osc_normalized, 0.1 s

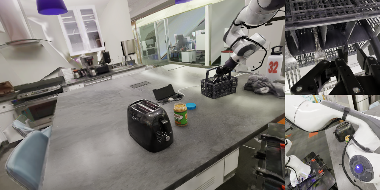R 501 -579 154, 68 -12 -72, 43 86 27, 30. Camera 238 582 502, 62 -70 -36, -78 -61 -15

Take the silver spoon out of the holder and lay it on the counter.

[0.013, -0.003, -0.014, 0.003, -0.003, 0.000, 0.32]
